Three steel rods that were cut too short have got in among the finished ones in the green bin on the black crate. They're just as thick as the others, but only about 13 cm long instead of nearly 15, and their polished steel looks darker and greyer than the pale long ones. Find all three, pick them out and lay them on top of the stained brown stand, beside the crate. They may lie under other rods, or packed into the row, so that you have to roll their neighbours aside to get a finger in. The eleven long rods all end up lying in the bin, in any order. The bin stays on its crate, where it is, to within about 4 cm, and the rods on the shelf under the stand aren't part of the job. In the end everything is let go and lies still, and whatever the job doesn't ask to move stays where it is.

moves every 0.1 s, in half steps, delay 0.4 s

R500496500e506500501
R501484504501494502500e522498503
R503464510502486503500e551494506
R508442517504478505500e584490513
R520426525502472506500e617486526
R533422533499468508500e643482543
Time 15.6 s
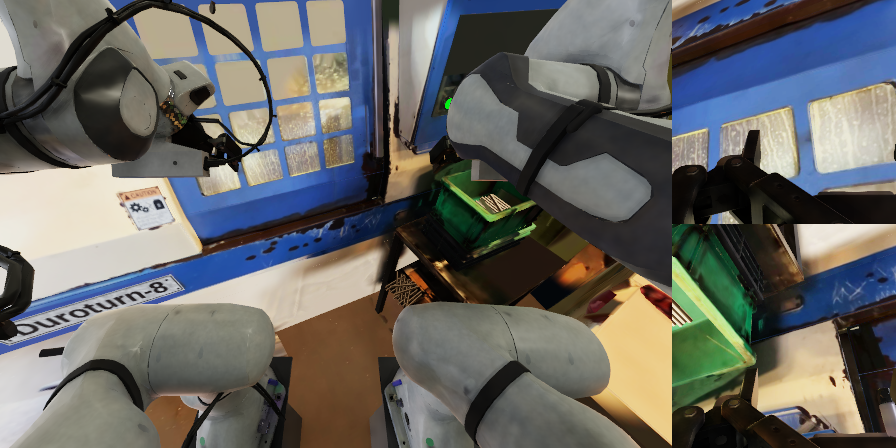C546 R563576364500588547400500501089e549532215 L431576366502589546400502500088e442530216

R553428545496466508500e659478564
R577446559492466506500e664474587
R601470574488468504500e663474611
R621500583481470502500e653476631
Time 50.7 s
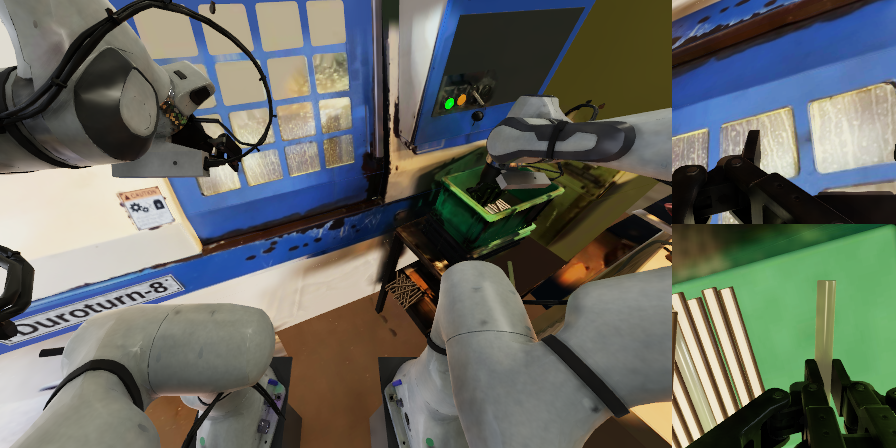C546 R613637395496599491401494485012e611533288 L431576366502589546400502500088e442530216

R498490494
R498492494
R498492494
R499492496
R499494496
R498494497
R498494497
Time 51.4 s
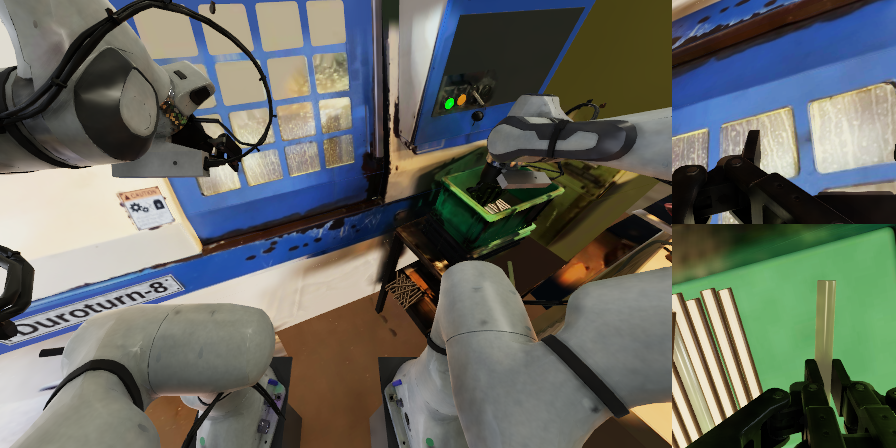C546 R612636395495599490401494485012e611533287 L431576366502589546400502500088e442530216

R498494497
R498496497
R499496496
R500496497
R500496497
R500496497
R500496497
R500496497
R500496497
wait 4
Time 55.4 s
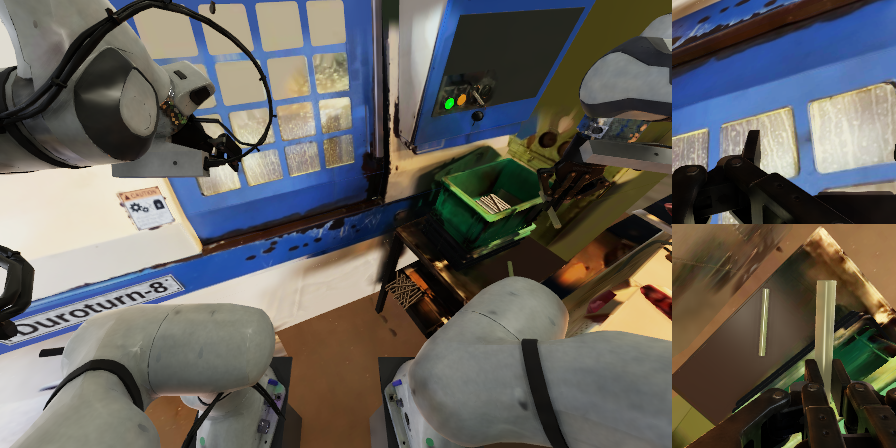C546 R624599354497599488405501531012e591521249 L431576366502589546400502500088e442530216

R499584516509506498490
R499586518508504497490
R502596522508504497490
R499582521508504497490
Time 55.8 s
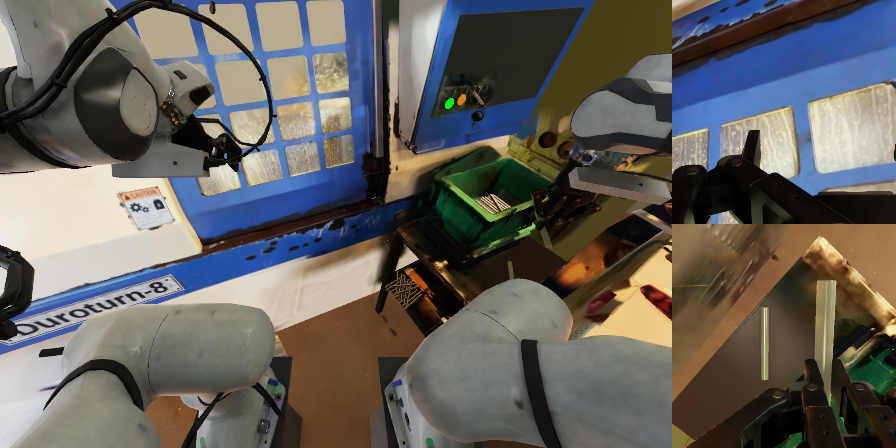C546 R624613350495599488406500534012e592523246 L431576366502589546400502500088e442530216

R498584520506504495490
R500588520506504495490
R502598519506504495490
R502582516505504496490
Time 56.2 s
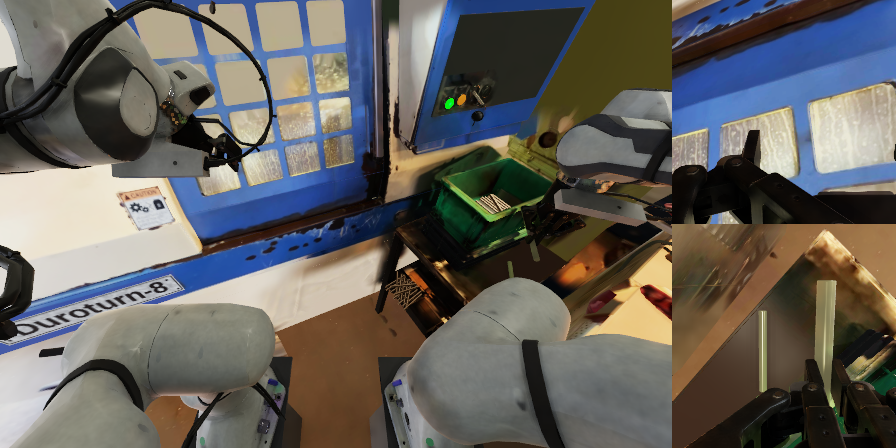C546 R624623350495599489406499534012e594524247 L431576366502589546400502500088e442530216

R502584516503504495490
R504588518502504493490
R504598518502504493490
R501582514502504493490
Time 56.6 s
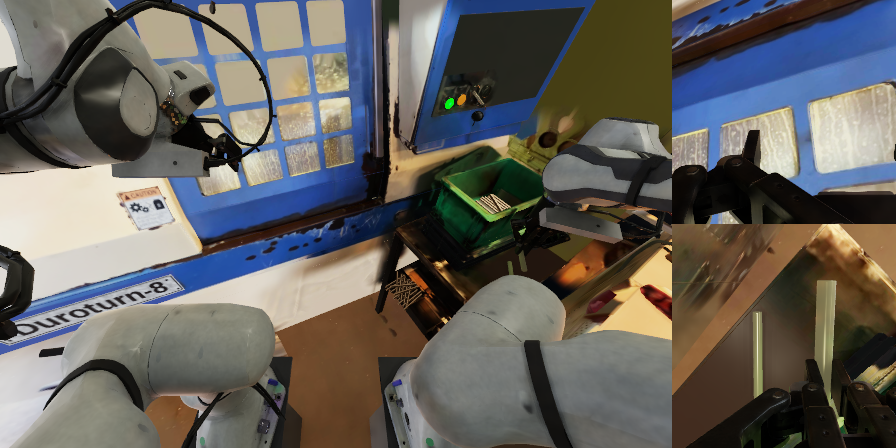C546 R624637351494599491406498534012e598526250 L431576366502589546400502500088e442530216

R503584513502504493490
R504586512502504493490
R504588512502504493490
R501578512501504494490
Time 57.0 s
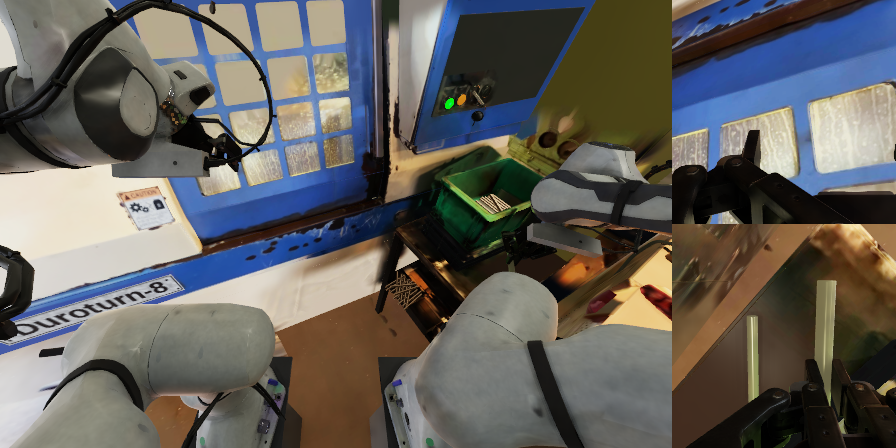C546 R624647351494599491406497535012e602528253 L431576366502589546400502500088e442530216

R501566514502504493490
R504556518503504495490
R505550519503504495490
R505544519505502496490
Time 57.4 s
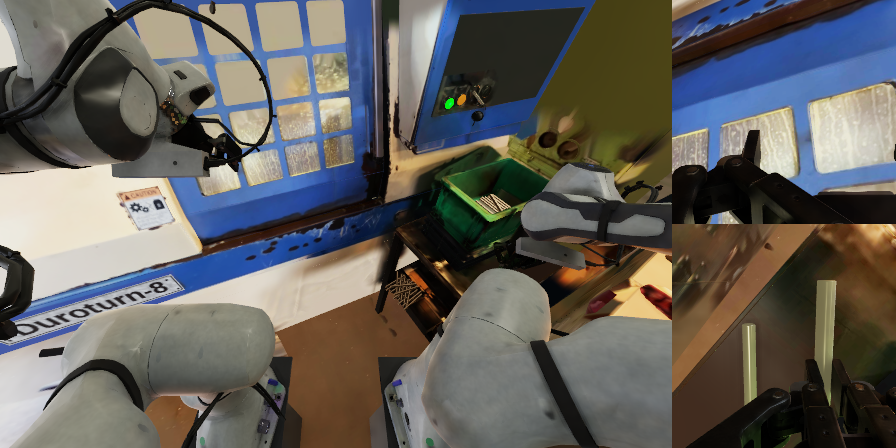C546 R624659351494599490406498535012e606530257 L431576366502589546400502500088e442530216

R504536522505502496490
R503532523506504498490
R503532523506504498490
R500532523506504498490
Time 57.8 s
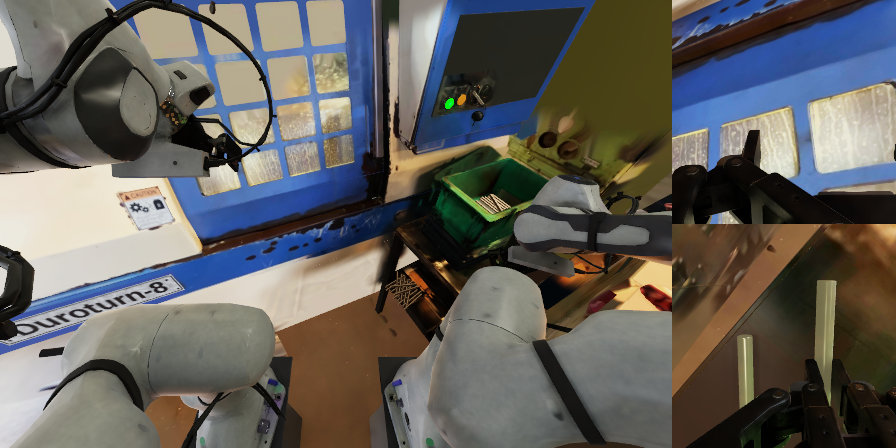C546 R624665350496599489406500535012e609532261 L431576366502589546400502500088e442530216

R498534524506504498490
R498534524507504499490
R498532524507504499490
R498530524507504499490
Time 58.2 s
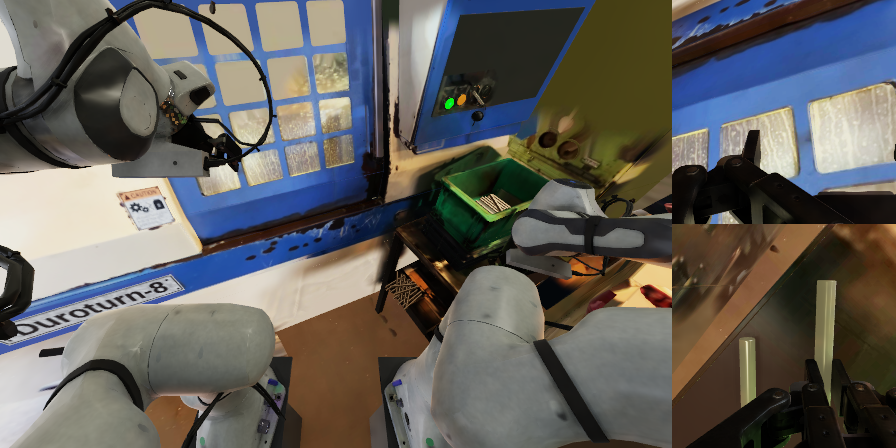C546 R624667350496599489406501535012e610533262 L431576366502589546400502500088e442530216

R498526524507504499490
R498522524506504498490
R498520524506504498519
R499518521506504498519
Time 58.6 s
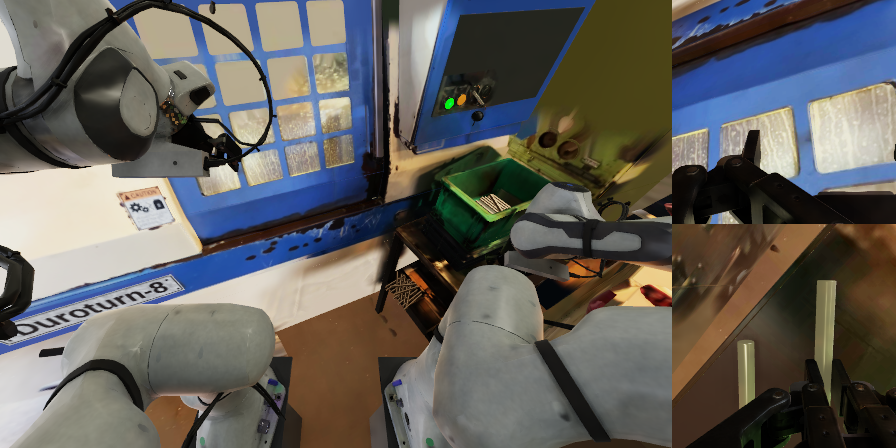C546 R624669350496599489406500535012e611534263 L431576366502589546400502500088e442530216

R499518521506504498519
R499518521506504498510
R499518521506504498500
R499518521506504498500
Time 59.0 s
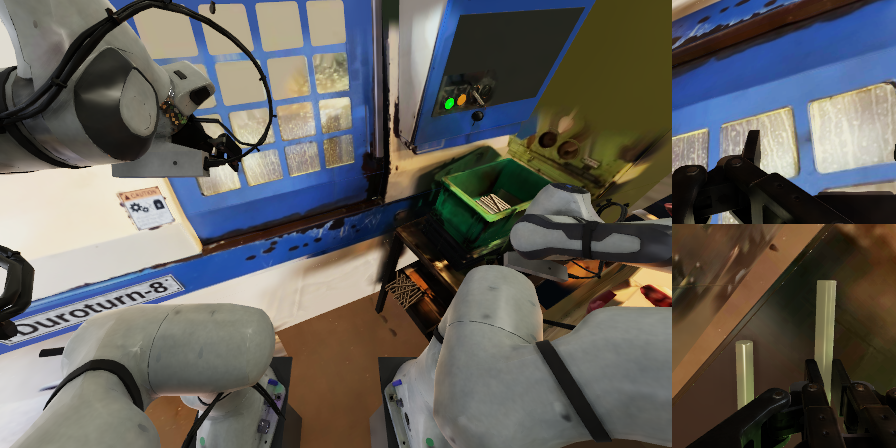C546 R624670350496599489406500535020e611534263 L431576366502589546400502500088e442530216

R498518520506502498500
R496518518
R497514512
R499510508
